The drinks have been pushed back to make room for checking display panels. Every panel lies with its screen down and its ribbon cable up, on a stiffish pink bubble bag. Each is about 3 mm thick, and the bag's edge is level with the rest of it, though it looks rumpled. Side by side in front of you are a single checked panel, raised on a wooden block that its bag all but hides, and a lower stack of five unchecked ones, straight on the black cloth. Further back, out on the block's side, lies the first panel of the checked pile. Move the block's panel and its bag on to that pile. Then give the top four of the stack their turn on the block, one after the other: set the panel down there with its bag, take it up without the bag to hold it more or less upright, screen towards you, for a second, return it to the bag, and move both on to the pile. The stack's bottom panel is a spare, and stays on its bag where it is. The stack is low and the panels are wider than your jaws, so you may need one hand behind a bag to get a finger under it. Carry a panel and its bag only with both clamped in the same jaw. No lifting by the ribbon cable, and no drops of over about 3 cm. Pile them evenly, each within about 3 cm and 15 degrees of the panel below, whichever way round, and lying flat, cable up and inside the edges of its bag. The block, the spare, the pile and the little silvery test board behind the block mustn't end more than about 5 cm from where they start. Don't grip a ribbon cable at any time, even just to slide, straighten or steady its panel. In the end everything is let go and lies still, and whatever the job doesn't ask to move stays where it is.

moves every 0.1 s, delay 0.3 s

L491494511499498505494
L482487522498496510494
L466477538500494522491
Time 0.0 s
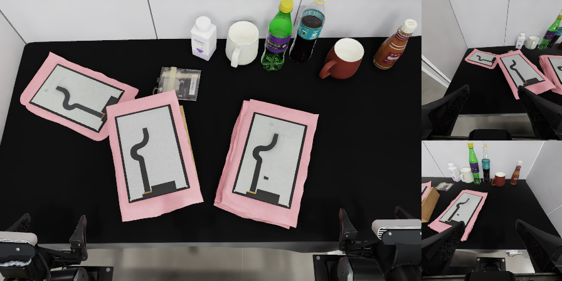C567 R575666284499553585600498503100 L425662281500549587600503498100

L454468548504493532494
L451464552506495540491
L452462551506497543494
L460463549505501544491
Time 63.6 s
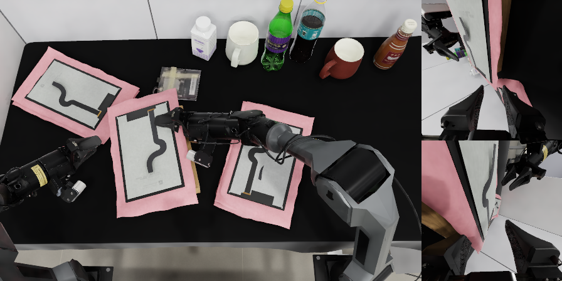C567 R471687339412541522456411491066 L430692329562545564449585489037

R514490496501502495513
R497497487502503492500
R485505480503505489505
R482509479503506487500
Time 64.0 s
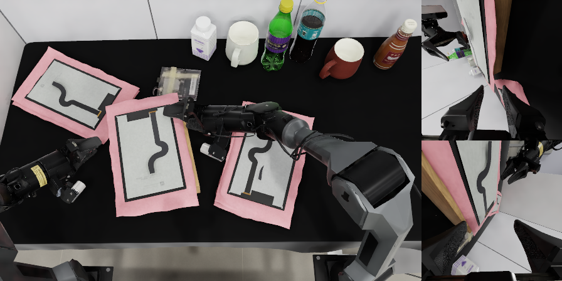C567 R479681342412542524455411491095 L430692329563545563450586488037

R491510488503506489500
R500509496502505493500
R505508502501503495500
R507508504500503496500
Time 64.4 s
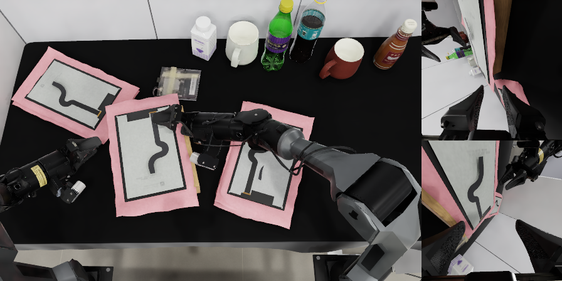C567 R472680334417548527447416489099 L430692329563545563450586488037

R506508504500503497500
R506507504501502497500
R505506503501502498500
R503504502
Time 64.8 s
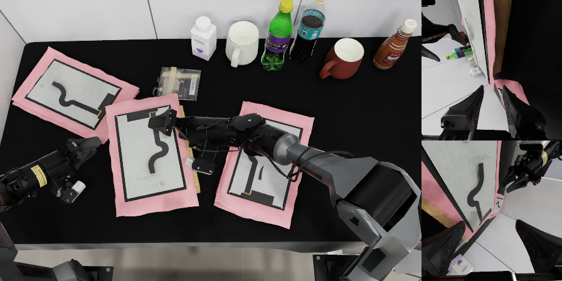C567 R472680334418550529446417489099 L430692329563545563450586488037

R502502502
hold
hold
hold
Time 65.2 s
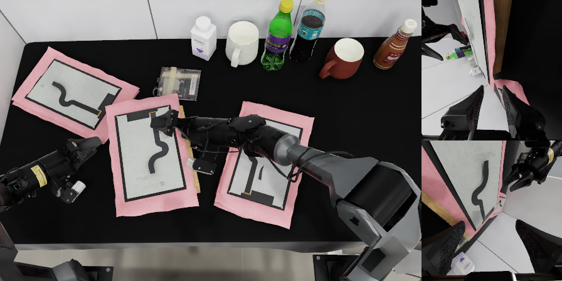C567 R473682335419551530444418489099 L430692329563545563450586488037

R500505502 L506505505499503498500
R499510504 L511509510497507496500
R499516504 L519507512498506496500
R499522502 L524502510499504498500
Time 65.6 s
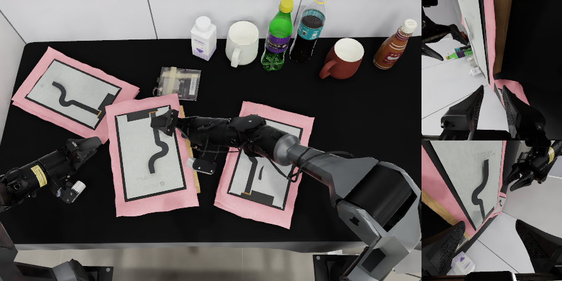C567 R473682335419551530444418489099 L430692329563545563450586488037

R497518499 L524499507
R494512497 L520499507
R486512492 L514500506
R477512487 L510499504
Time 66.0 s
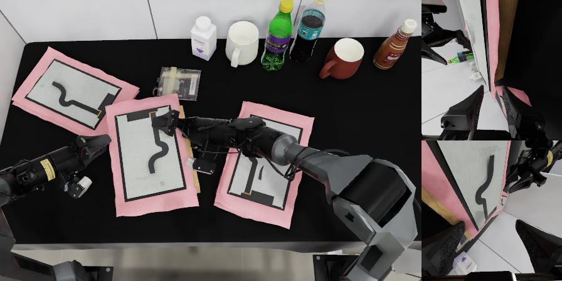C567 R473684336419550532444418488099 L437694332569544557453588489036

R469512486498498498500 L505499503
R463512485497498499500 L502498502
R463513485497498499500 L500498502
R462513485496498499500 L500498501
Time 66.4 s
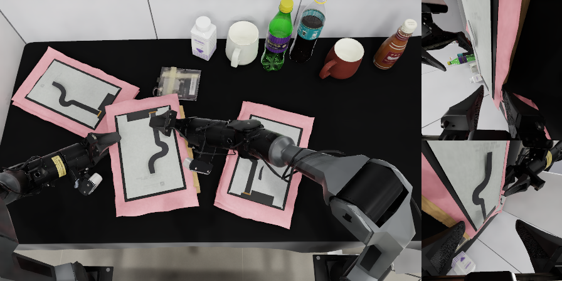C567 R470684336420549534444418488099 L441695333569544557453588488036

R465513485496498499500 L500498501
R467513485496498499500 L500498501
R474513485496497499500 L501497501
R478513485496496500500 L502498500
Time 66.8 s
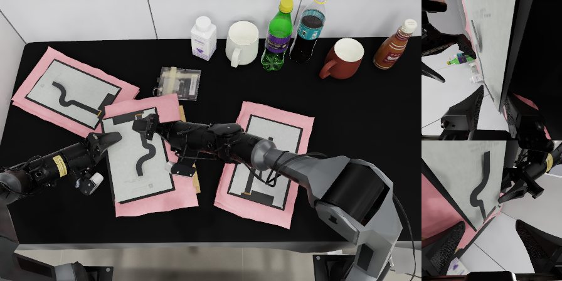C567 R461684335420550535444418489099 L441695333568545557453587488036

R494505491497496500500 L502499500
R508496497497496500500 L502499500
R520490499497496500500 L494498499
R529484500497497500500 L486498498
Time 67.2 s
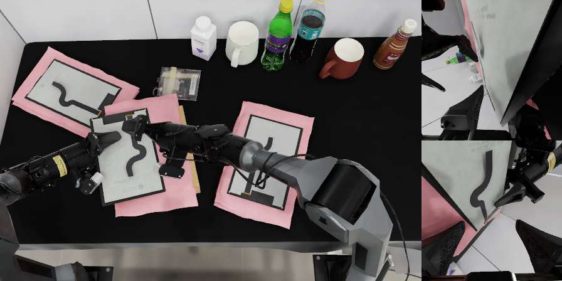C567 R457684334421550535443418489100 L441695333568545558452587488036

R539483504 L481496497
R543485505 L478495497
R530492502 L484496498
R514497499 L490498499
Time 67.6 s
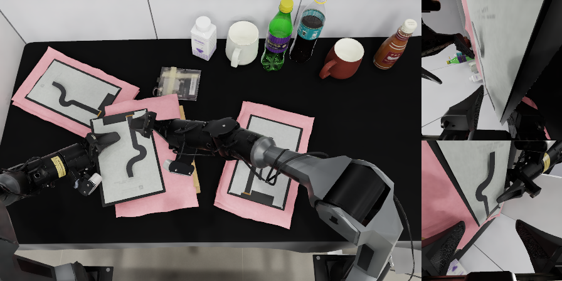C567 R465681335420551532443418490100 L439694332568545558453587488036

R502499496 L495499500
R498499495 L496499501
R498499495 L496499502
R498499495 L496499502
